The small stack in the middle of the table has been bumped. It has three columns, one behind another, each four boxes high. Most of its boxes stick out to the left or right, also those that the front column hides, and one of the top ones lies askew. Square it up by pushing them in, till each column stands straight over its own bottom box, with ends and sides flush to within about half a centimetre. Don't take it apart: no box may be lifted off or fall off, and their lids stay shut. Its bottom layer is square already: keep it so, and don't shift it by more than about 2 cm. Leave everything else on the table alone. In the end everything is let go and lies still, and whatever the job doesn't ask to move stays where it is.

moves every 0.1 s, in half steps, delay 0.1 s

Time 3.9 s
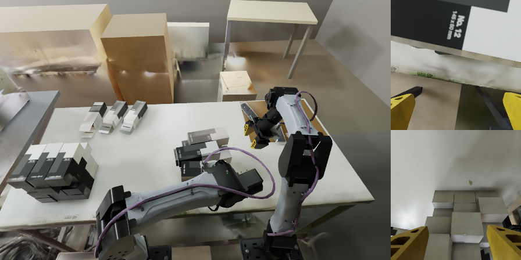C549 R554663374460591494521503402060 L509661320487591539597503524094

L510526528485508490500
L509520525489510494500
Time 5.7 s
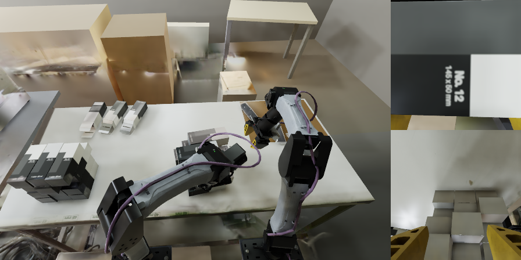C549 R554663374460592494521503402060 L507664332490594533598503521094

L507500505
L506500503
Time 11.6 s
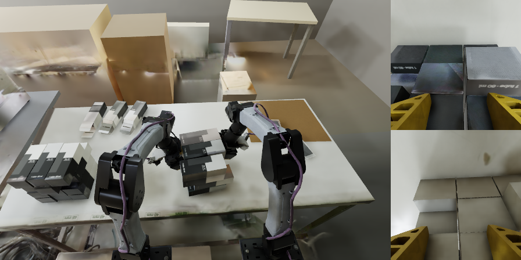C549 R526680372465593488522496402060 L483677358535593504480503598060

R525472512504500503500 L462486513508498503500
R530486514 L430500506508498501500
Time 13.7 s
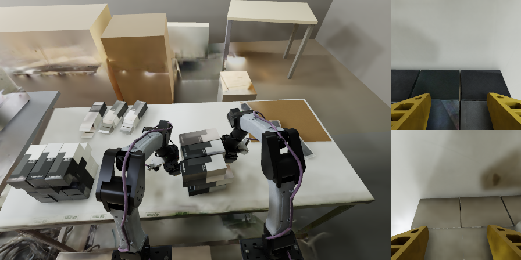C549 R529691373464593491520498402060 L479692358534594505478502598060

R480560497 L518546519508502499500
R460536498502496502500 L539524528510502497500
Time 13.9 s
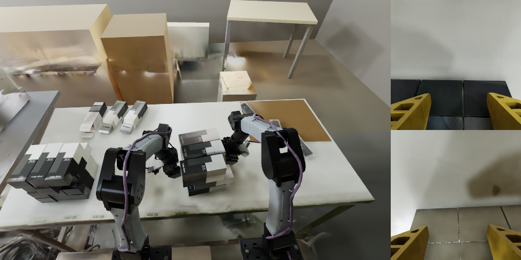C549 R529697372465593488521495402060 L479697357534594504479504598060

R439508500504494513500 L556500532516504490500
R432498496503494521500 L568492532517506482500
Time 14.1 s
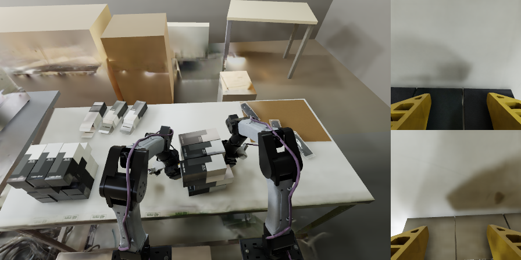C549 R526699371465593488522496403060 L481698358535594505480503598060

R454498498501498520500 L548492529512502484500
R454496496499496520500 L547492525512506484500
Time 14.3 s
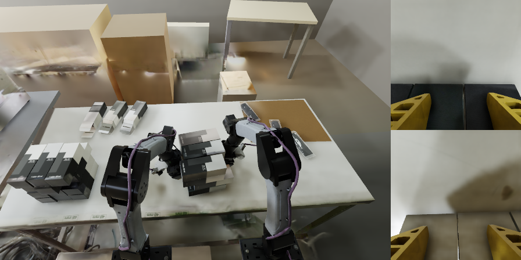C549 R525699372465593490522498403060 L483698358535594505479502598060

R495494505501498510500 L505492519509502493500
R534492515500500500500 L464492513506500501500
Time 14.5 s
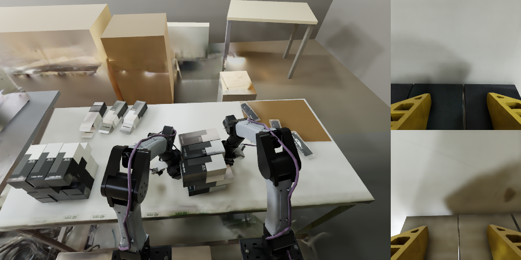C549 R525700372465593490522498402060 L483698358535594505479502598060

R566476507 L449476493494500499500
R591458499 L435460471482500496500
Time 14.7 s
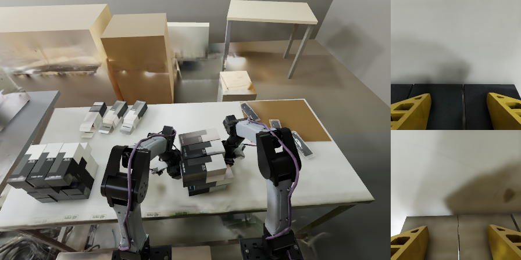C549 R527699372465593490522497402060 L481698358535594505479503598060

R581426467 L458426442484500496500
R553392437504496503500 L491396424493504495500
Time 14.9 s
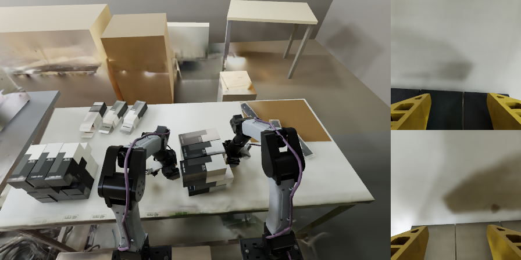C549 R536698372465593489519495402060 L475697355535594499477510597060

R528368413506492503500 L515374409501504496500
R518364402504492503500 L524368398503504496500
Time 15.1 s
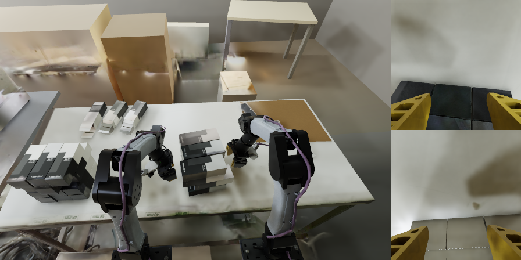C549 R539688366465593491519498402060 L475687350536593500478509597060

R514410427500494502500 L519414424
R511456451496496501500 L509456453
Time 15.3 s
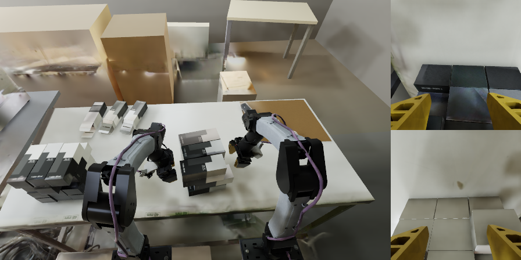C549 R539680362464593493520501402060 L477680345537593501480507598060

R506488475494496501500 L499490476492496501500
R504498484494496501500 L500498488
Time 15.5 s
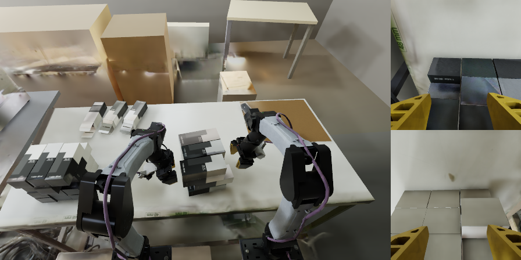C549 R540677358464593492521499402060 L477677341537593499480508598060

R503496492 L499498492
R503496494 L501496496
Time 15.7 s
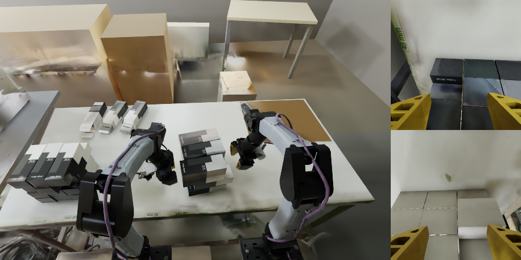C549 R540677358465593491522498402060 L477677341537593499479509597060

R503496496 L501496496
R502496500 L500496498
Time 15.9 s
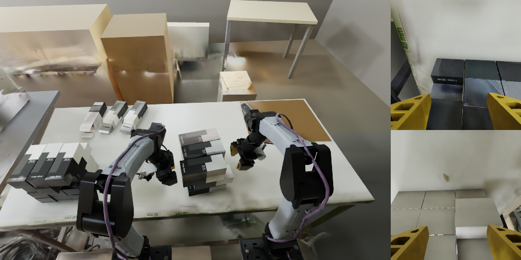C549 R540677357465593490522498403060 L477677340537593498479510597060

R500496502
R500496502
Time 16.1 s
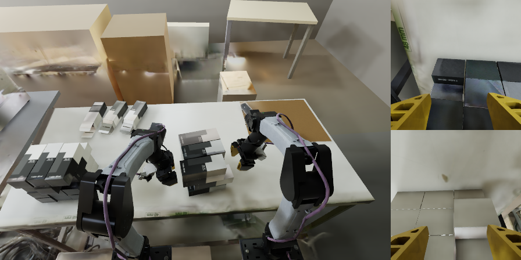C549 R540677357465593489523497403060 L477677340537593498479511597060

R497496504
R497496506
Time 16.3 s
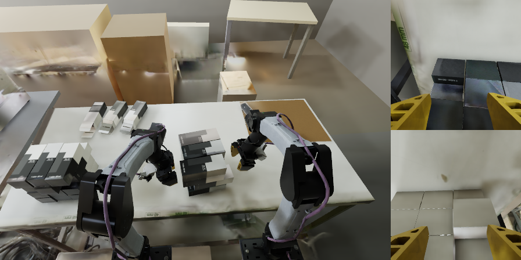C549 R540677357464593489523497403060 L477677340537593498478511597060

R497496504
R499496504
hold
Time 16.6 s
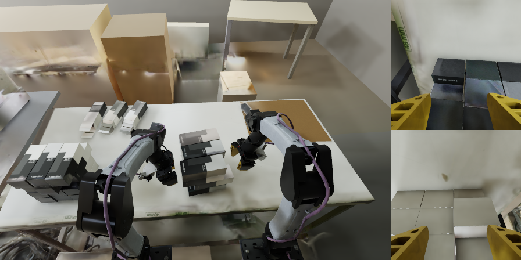C549 R540677357464593489523498403060 L477677340537593498478511597060

hold
hold
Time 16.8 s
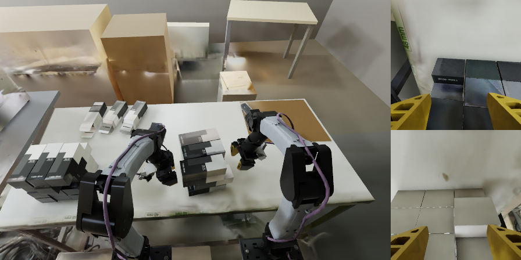C549 R540677357464593490523498403060 L477676340537593498479510597060

hold
hold
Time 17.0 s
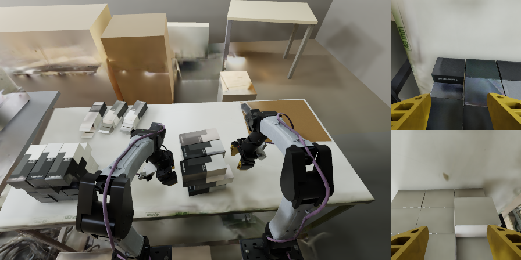C549 R540677357464593490523498403060 L477676340537593499479510597060

hold
R480500495 L520500501
R461500490 L540500502
R443500486 L556500506504504499500
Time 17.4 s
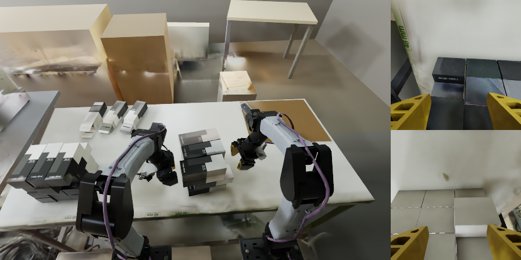C549 R539677357464593489523498403060 L480676339537593497480511597060

R434500485 L558500516506506499500
R434500485501504506500 L559500525511508491500
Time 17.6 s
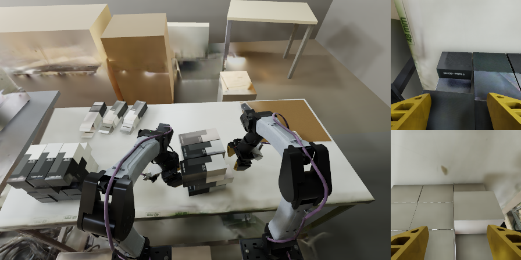C549 R533677356465593488525497403060 L485676338536593496483511598060

R437498485500504512500 L562500531514508484500
R459498490502504512500 L548500533512504484500
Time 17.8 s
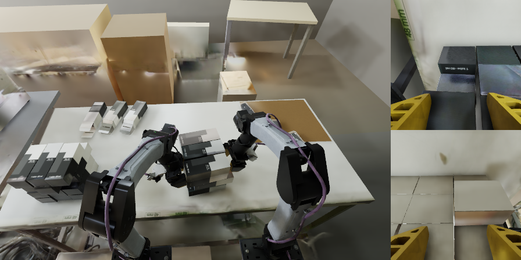C549 R530677355464592488525497403060 L487676338537593497484510598060

R469494492503502510500 L538502530510504483500
R500494498503500505500 L503502523505498493500
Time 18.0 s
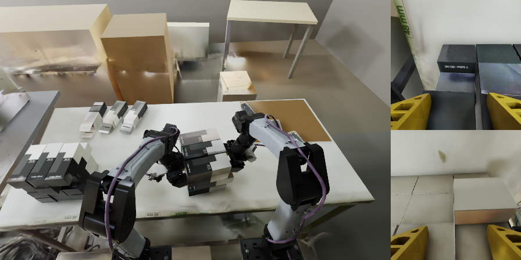C549 R530677355464592488522496403060 L488676338537593497483510598060

R532494504504502499500 L467502518500490502500
R561508513 L461514519500490500500
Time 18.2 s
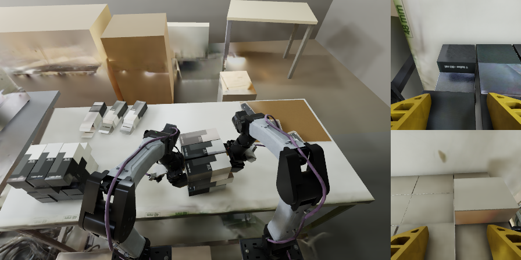C549 R530677355463592488522496403060 L487676338537593497482510598060

R585522516 L459528520500494500500
R561558513 L475562519
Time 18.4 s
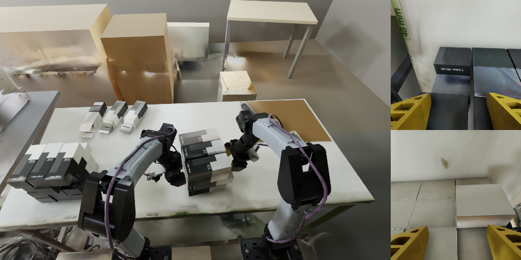C549 R537677358462592491519499402060 L484677339537593499478510597060

R524592503500492498500 L491592521
R479584493498490498500 L507578525
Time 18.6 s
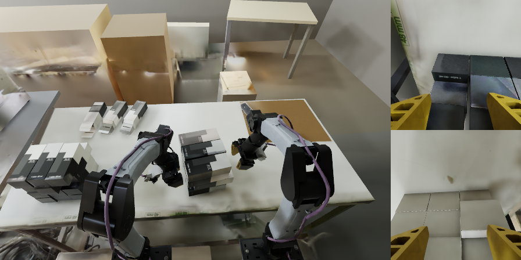C549 R541682358462592491518498402060 L483682339536593497478511597060

R456552496500492498500 L518548529
R445518500506496499500 L526516534510504497500
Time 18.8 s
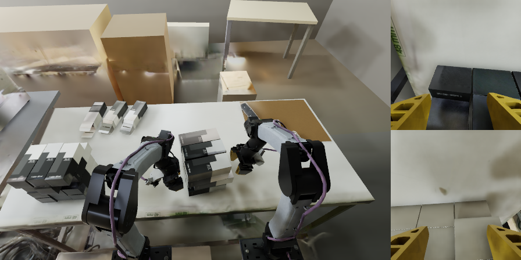C549 R539687357463592488521496402060 L483687339536593496479513597060

R444508498 L530506529510506497500
R446506494502502500500 L533506525507506495500
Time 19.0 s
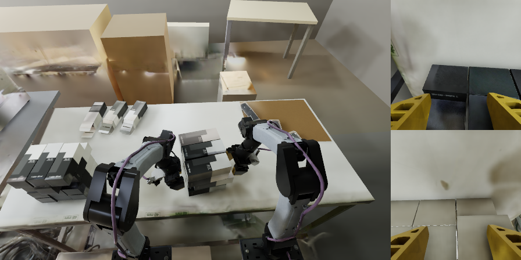C549 R534688357463592489524498403060 L485687341537593498481510598060

R443506488501502504500 L533508525507504493500
R437504485498500514500 L535506527508504489500
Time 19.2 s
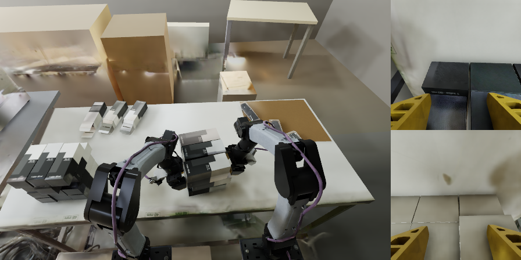C549 R531688357464593490524498403060 L486688340537593498482509598060

R430504482497498522500 L540506528508504485500
R444500484497500520500 L537506525508504487500
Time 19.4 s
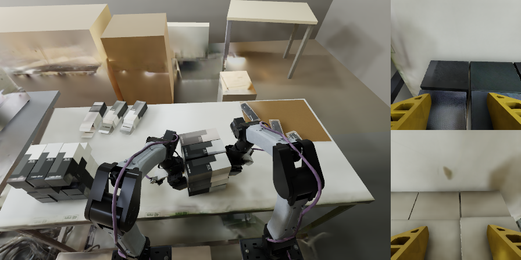C549 R529688357464593490524499403060 L487688341537593498482509598060

R450500485497498520500 L535506525508506487500
R491500491497500508500 L501506518503500494500
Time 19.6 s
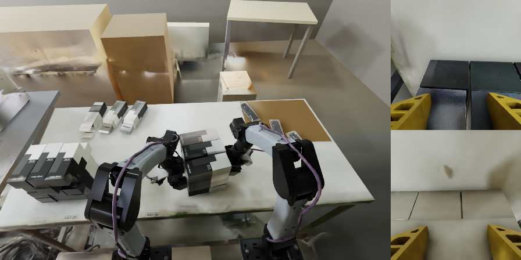C549 R529689357463593490523499403060 L487688341537593498481510598060

R531500496498502498500 L470506512498494502500
R537514493 L465520507
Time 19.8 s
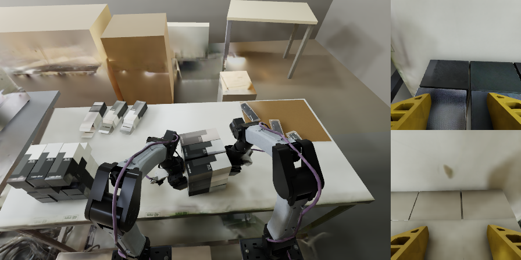C549 R529689357463592490523499403060 L487688341537593498481509598060

R540528487 L464534501
R523554483 L478560497
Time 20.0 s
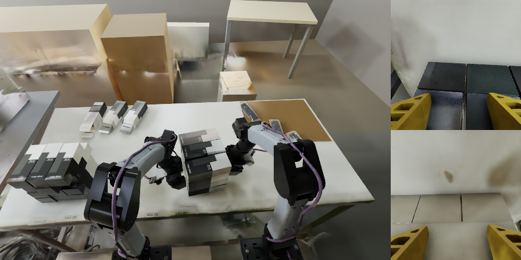C549 R532689358463592490521498402060 L484688341537593499479510597060

R504574484 L492576501
R477558491 L520558517507506497500
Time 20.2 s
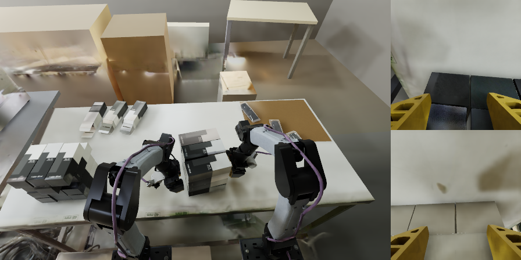C549 R534694355463592489521497402060 L483693339536593497478512597060

R457538492 L541538526508510497500
R439518489505496509500 L558518530514512488500
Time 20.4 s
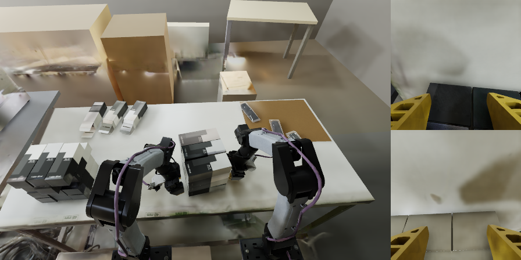C549 R532697355463592489523497403060 L484697339536593497480511597060

R434510485502496516500 L570510530517514480500
R456510486500500516500 L550508529513508482500
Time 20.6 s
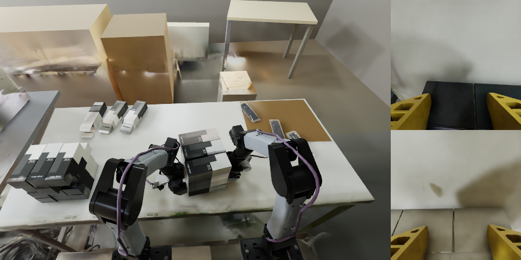C549 R529698355463592490523498403060 L487698339536593498482510598060

R458504486498498516500 L547506525511508481500
R497502495499498506500 L504506517505502493500
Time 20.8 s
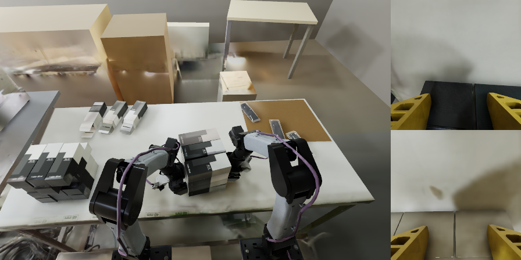C549 R529698355463592490522499403060 L487698340537593498481510598059

R538502505498502498500 L464506511500494500500
R571472514 L431476504
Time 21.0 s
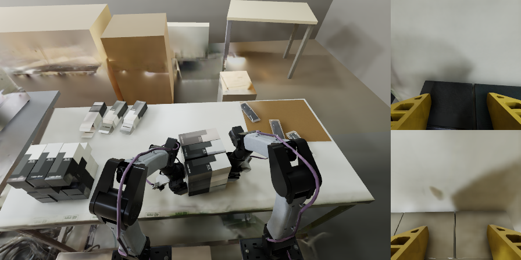C549 R529698355463592490523499403060 L487698340537593498481509598059

R598442520 L402446494
R591412527502498498534 L404408494504502499534
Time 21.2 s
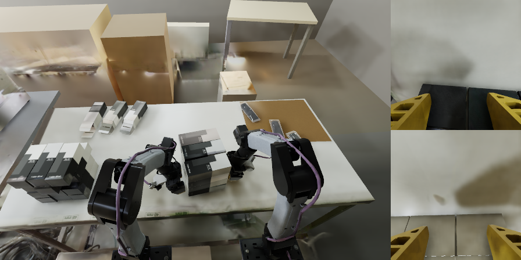C549 R537695358462592492519499402060 L479696340536593500476510597059

R572394522502492500534 L421382501508508497534
R554386516500488500519 L436372511510510497520
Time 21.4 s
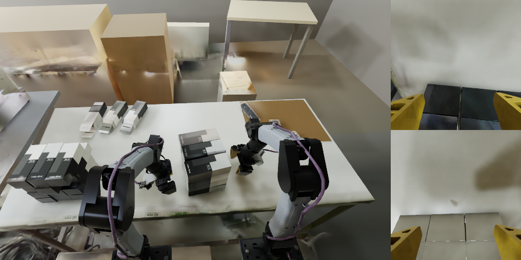C549 R545687363462592495517502401093 L471687341536593503475507597092

R549382513500488502500 L438374509511510495500
R549388509495490503500 L435378503507508497500
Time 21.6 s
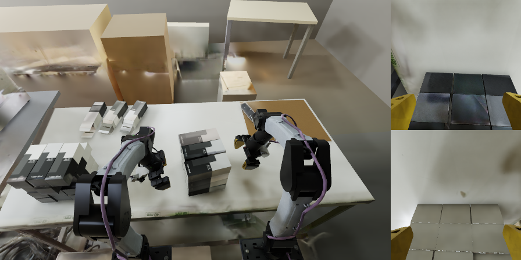C549 R548676368462592499520507402093 L466677344537593508476502597093

R551396507491494505500 L436378499507508495500
R531440492487494504500 L460416494503510496500
